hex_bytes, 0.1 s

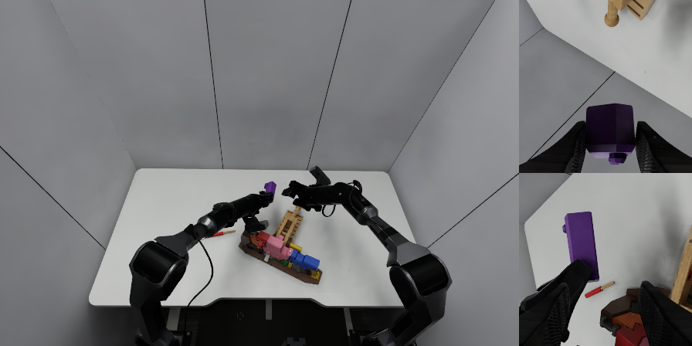R 124 744 509, -57 70 43, 69 69 -20, 48. L 43 789 535, 60 50 63, -73 66 17, 34. Camera 970, 2 77 63, 100 -2 0

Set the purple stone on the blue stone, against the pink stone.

8008008008008008008368297D57F58248257FCFFF
